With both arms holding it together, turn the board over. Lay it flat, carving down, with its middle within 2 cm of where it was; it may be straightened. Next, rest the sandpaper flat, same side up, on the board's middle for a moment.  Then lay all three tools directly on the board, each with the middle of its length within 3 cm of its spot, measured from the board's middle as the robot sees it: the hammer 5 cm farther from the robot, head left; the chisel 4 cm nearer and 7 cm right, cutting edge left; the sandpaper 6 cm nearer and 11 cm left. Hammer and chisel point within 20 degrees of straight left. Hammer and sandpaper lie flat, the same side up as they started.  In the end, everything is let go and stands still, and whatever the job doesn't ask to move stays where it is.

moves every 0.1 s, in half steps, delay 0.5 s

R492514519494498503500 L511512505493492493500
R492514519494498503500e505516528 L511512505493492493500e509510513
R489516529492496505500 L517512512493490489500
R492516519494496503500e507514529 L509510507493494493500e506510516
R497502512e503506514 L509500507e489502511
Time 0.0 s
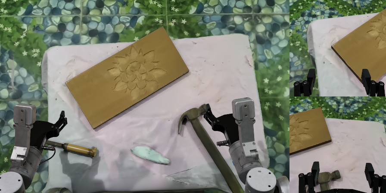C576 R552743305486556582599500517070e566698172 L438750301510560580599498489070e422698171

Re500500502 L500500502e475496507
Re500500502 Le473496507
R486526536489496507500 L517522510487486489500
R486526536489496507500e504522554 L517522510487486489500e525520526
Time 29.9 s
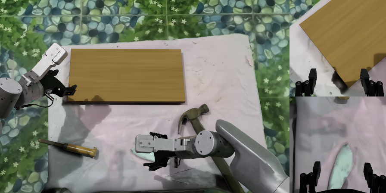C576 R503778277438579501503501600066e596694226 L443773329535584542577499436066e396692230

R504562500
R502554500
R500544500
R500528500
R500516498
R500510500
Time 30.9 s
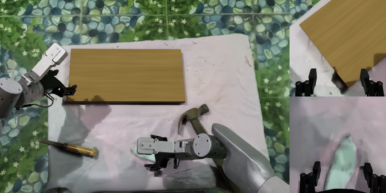C576 R504794277438579501503501600066e589698227 L443773329535584542577499437066e396692230

R502504496500500500464
R504504496498500498464
R502504496498500498464
R502502498
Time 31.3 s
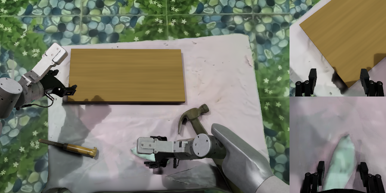C576 R503795278438579502503500600046e588698228 L443773329535584542577499437066e396692230

R502486498
R502470498
R500446500
R500432504
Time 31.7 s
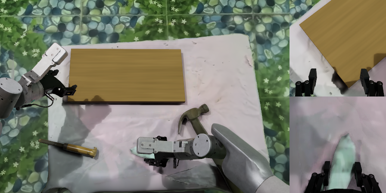C576 R503795278438579502504501600037e588698228 L443773329535584542577499437066e396692230

R500456504
R500486502
hold
hold
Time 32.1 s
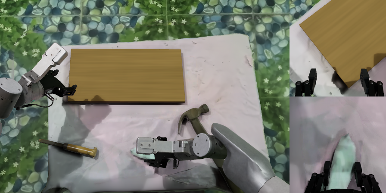C576 R503791277439579501504502600037e590697227 L443773329535584542577499437066e396692230

hold
hold
hold
R493498529502514502490
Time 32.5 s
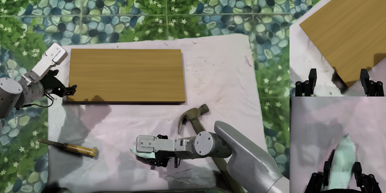C576 R503785278439579501503501600037e593696226 L443773329535584542577499437066e396692230

R486498556502530500490
R476500581500546500490
R470500598500556502490
R466498604500560500490
R466498604498560500490
R462498604498560502490
R464498604500560502490
R462496604500560502490
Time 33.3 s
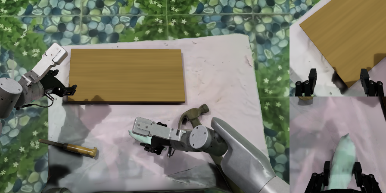C576 R501784291441579518529500596037e587699226 L443773329535584542577499437066e396692230

R463496606498560502490
R462498598498558502490
R463498594500554502490
R470510563500536502490
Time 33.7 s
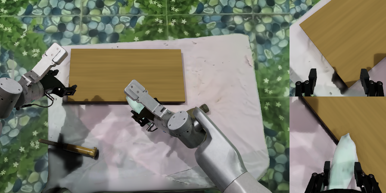C576 R496784314456579542568500573037e569705227 L443773329535584542577499437066e396692230

R480518538500518500490
R500530520500506496490
R505528514
R505516508502498496528
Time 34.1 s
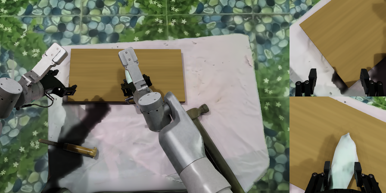C576 R491784336478579557593499536037e545705234 L443773329535584542577499437066e396692230

R508504503502498496528
R506504497500500498524
R504504500500500498507
hold
